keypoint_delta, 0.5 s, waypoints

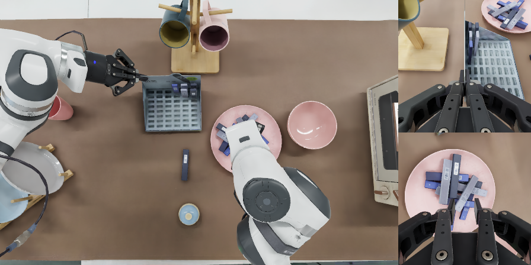R 125 719 66, 6 94 35, 41 -34 85, 32. L -160 722 243, 77 63 1, 2 0 -100, 3. Camera 854, 0 99 12, 100 0 0

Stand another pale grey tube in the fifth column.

R546548533473499457513529414 L498504500498502503498502494
